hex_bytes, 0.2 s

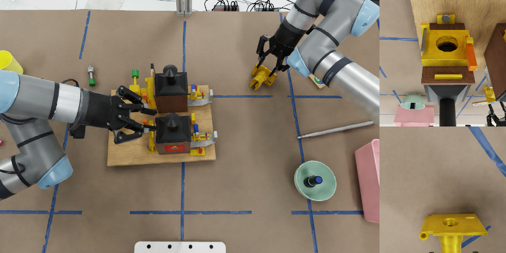R 266 714 473, -27 91 -30, 73 -1 -68, 49. L -89 564 224, 80 59 6, -7 0 100, 40. Camera 796, 1 94 35, 100 -1 0

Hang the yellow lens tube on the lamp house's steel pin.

8017FF8948008008007128008008008008008008A6
